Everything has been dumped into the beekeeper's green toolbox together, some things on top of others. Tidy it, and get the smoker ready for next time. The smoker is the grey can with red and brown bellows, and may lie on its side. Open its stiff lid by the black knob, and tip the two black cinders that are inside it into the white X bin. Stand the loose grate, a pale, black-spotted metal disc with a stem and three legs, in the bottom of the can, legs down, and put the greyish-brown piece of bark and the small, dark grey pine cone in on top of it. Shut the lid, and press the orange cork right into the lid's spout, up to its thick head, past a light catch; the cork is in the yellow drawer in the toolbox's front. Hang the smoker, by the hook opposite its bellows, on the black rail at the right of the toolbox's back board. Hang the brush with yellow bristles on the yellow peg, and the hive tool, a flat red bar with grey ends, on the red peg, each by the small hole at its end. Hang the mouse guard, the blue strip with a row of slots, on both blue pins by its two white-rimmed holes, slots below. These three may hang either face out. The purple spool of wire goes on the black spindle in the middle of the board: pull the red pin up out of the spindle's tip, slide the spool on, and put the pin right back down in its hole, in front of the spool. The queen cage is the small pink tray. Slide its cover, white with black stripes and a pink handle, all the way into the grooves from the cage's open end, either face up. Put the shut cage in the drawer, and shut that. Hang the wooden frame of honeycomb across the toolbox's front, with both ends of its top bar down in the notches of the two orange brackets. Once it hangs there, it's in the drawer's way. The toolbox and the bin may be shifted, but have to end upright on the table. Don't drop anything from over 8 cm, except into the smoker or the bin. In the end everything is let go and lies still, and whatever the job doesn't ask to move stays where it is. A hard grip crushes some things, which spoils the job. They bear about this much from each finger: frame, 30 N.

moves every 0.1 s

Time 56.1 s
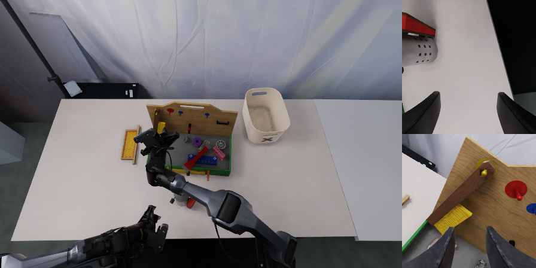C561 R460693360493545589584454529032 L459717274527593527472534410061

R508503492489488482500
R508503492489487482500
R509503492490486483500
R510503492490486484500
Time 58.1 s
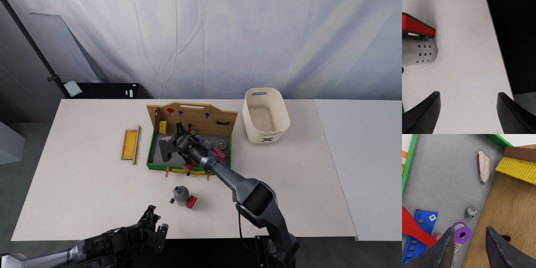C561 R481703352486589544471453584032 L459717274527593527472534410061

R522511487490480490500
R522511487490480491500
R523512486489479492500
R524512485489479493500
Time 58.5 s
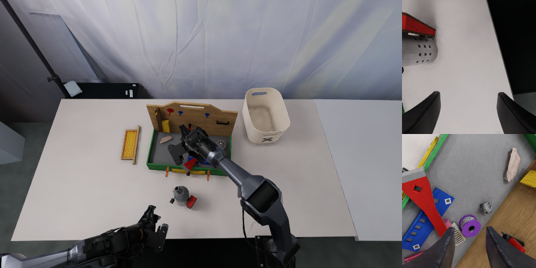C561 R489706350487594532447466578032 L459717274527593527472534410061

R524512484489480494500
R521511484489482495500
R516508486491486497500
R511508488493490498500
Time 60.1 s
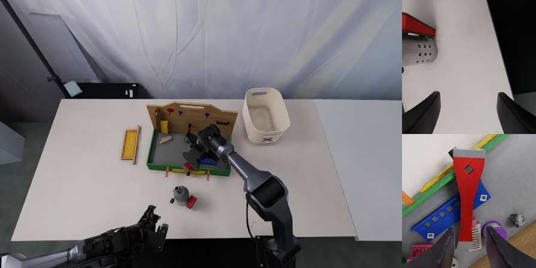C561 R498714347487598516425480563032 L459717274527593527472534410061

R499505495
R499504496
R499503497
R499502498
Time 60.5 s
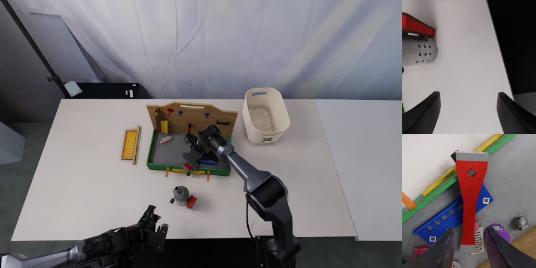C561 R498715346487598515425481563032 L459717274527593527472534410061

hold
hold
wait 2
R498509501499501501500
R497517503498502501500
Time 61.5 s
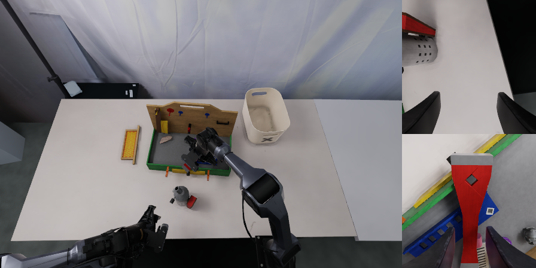C561 R496723346486598512427482566032 L459717274527593527472534410061

R500507503
R500507503
R500508502
R499508502
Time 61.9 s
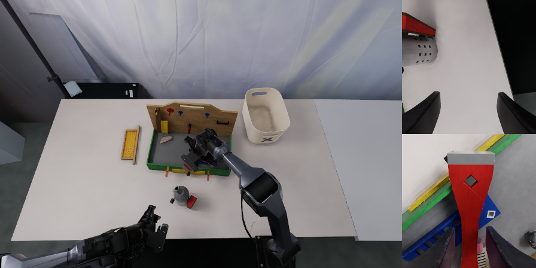C561 R496726347486598512427481566032 L459717274527593527472534410061

R499508502
R499507502
R499504501
R499502500
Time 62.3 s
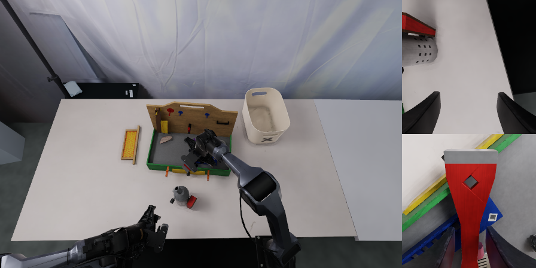C561 R496728347486598512427482566032 L459717274527593527472534410061

hold
hold
hold
R500500500500500500467
R500500500500500500467
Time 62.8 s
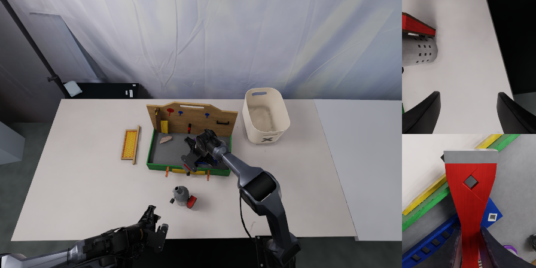C561 R496728347486598512428481566018 L459717274527593527472534410061

R500500500500500500483
R500500500500500500483
R500500500500500500483
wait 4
R500495500
R500490500
R500477500
R499465500
R497460501503504501490
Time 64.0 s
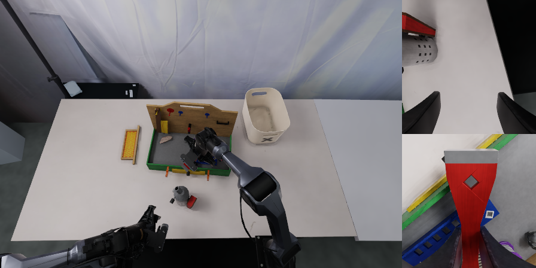C561 R496724347486598511428482567018 L459717274527593527472534410061

R495459502505508502490
R491466504508514503490
R489473505509518504490
R488477506510521505490
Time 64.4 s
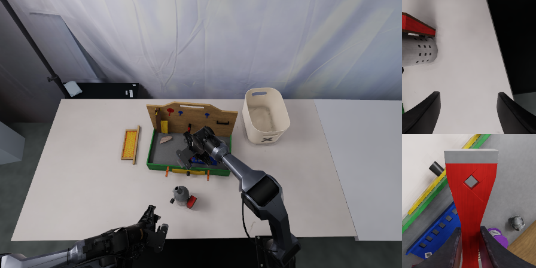C561 R492716347486597519440477577018 L459717274527593527472534410061

R487478508511522507490
R487479508511522508490
R488479508511522509490
R488478508511522510490
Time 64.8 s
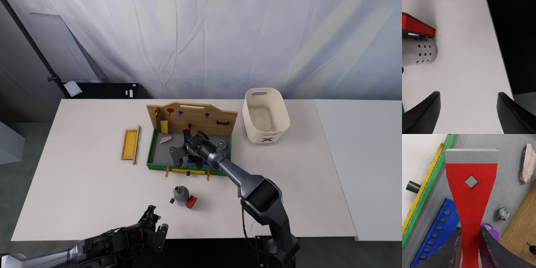C561 R488713348486594531463466586018 L459717274527593527472534410061

R488478508511521510490
R487478508511521511490
R487478507511521512490
R488477507510520513490
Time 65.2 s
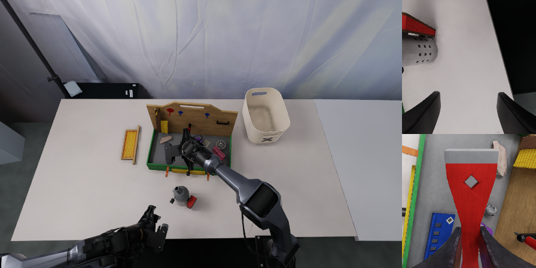C561 R483710349485589543489455589018 L459717274527593527472534410061

R488477507510520514490
R488477508510519515490
R488477508510519515490
R489478508510519515490
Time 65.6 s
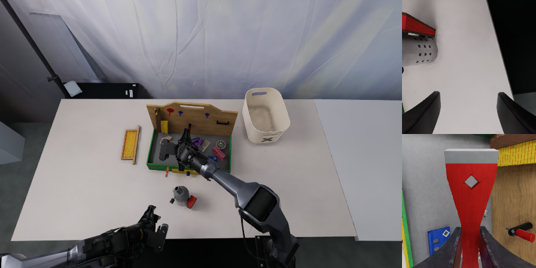C561 R480707350484583553516449585018 L459717274527593527472534410061

R489478507509519516490
R489479507509519517490
R490479508509518517490
R490480508509518517490
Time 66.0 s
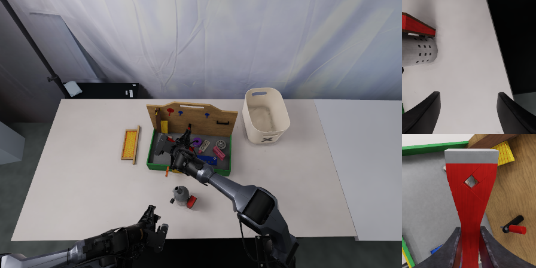C561 R476703351484576562543448574018 L459717274527593527472534410061

R491482509509518516490
R491484509509517516490
R491486510509517517490
R491486511509517517490
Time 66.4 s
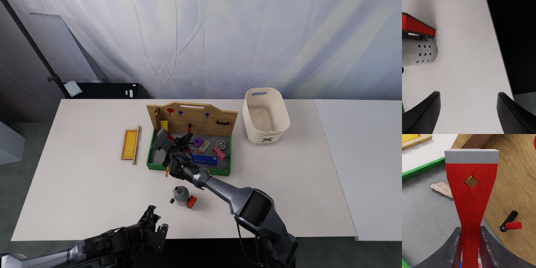C561 R474701353486569571566453559018 L459717274527593527472534410061

R491486512510517517490
R492485512510516518490
R494484512510517518490
R495484513511517518490
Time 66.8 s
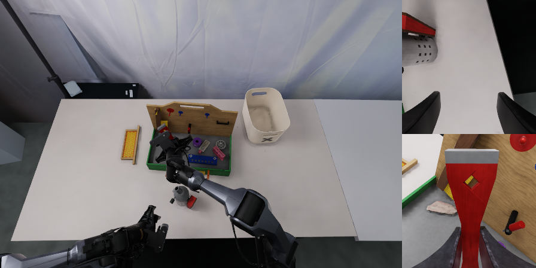C561 R471701356487561578584464542018 L459717274527593527472534410061

R496485513511517517490
R497485513512516517490
R498484513512516517490
R498483513513515518490
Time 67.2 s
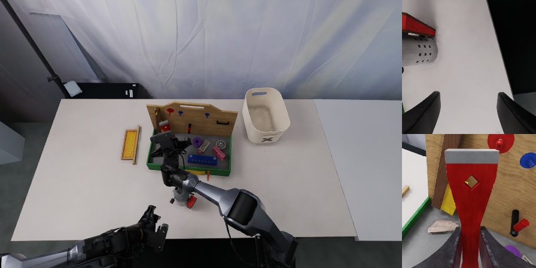C561 R469701358491552585595479523018 L459717274527593527472534410061

R498483513514515518490
R498483513514514518490
R499484513514513517490
R500485514511510513490
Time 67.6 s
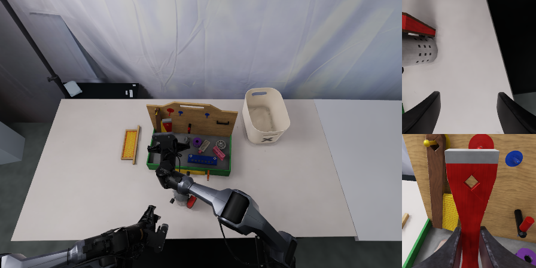C561 R468700362495541591600496507018 L459717274527593527472534410061

R501485514509506508490
R501485513507504505490
R503485514507504503490
R505486515506503502490
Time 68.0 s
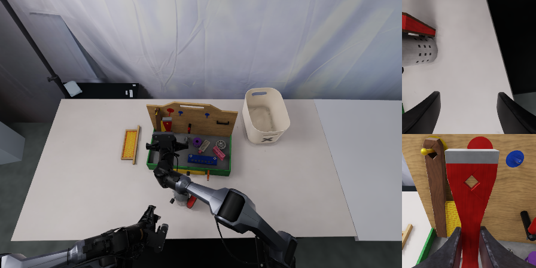C561 R466701364495538593600502504018 L459717274527593527472534410061

R506487515505503501490
R507487514504503500490
R505486511504502500490
R505486508504502500490
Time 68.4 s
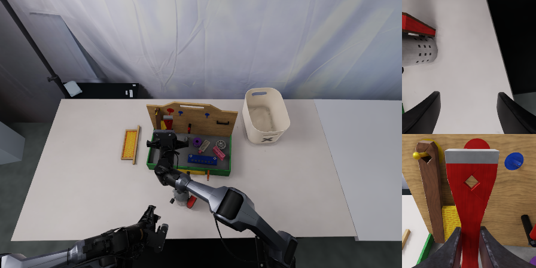C561 R467701366496537593600503503018 L459717274527593527472534410061

R504486506504501500490
R504486506504501500490
R504486506504501500490
R504487506503501499490
R504488505503501500490
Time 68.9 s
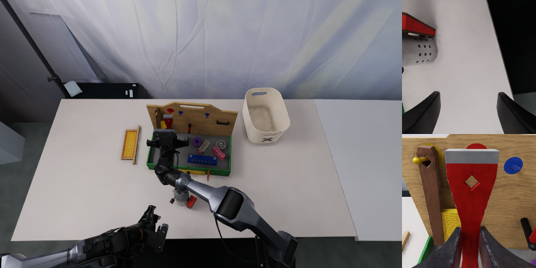C561 R467700367496535593600503503018 L459717274527593527472534410061

R504490503
R503493501
R502495500
R501496500
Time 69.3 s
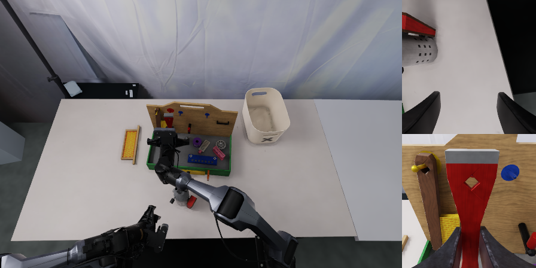C561 R467698368497534594600503502018 L459717274527593527472534410061

R501497500
R500498500
hold
hold
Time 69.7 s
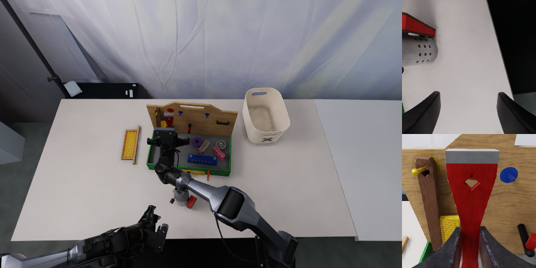C561 R467698368497534594600503502018 L459717274527593527472534410061

hold
R500499500497500500490
R500499501495500500490
R500499502493498500490
R499500502491497501490
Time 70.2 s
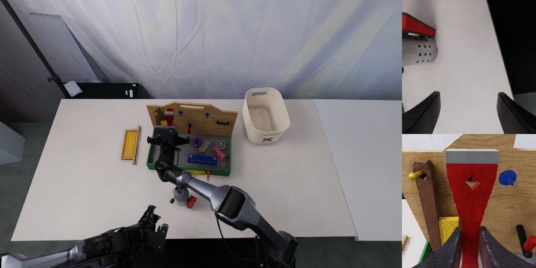C561 R468697368497538592600503502018 L459717274527593527472534410061

R497501503493497501490
R495503503495497501490
R494504502497498500490
R494505502498498500490
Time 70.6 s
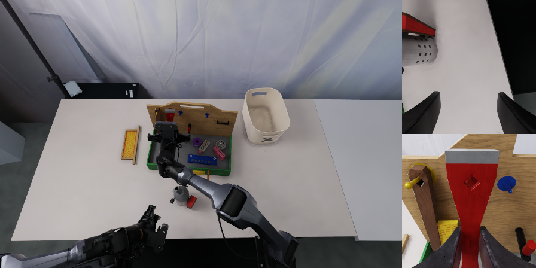C561 R468695370496542591600504502018 L459717274527593527472534410061

R495507502
R496510503
R496511503
R496511502
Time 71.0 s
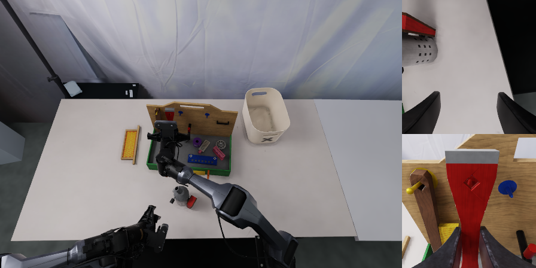C561 R468695370496542591600505502018 L459717274527593527472534410061

R496510501
R496511501
R496511501
R496511501
R497510501
R498510501
R498509501
